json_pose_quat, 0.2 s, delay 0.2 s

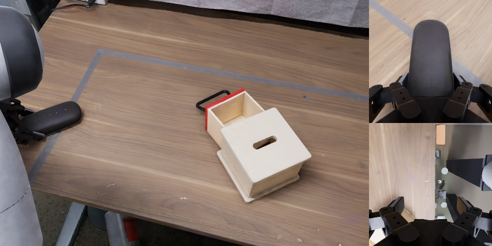R 321 -248 298, -3 1 -100, -100 2 3, 85. L 456 559 18, 39 -45 -80, -76 -65 0, 67. Camera 2 48 858, 55 14 -83, 24 -97 0
{"right": {"position": [0.321, -0.248, 0.298], "rotation": [0.006, 0.699, -0.715, -0.012], "gripper": 0.085}, "left": {"position": [0.456, 0.559, 0.018], "rotation": [0.131, 0.863, -0.395, 0.288], "gripper": 0.067}}

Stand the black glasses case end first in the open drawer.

{"left": {"position": [0.458, 0.547, 0.079], "rotation": [0.130, 0.858, -0.426, 0.258], "gripper": 0.027}}
